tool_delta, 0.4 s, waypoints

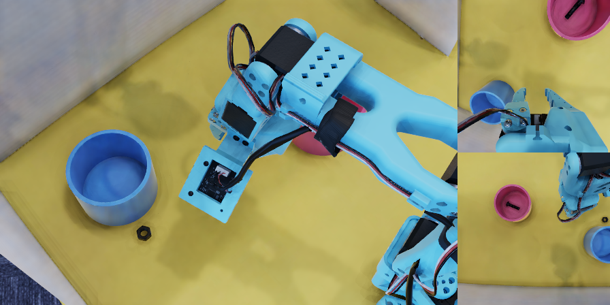R 5 436 235, -14 99 10, 86 17 -47, 25. Camera 526, 0 89 45, 100 0 0

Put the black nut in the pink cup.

R416472526513492456507
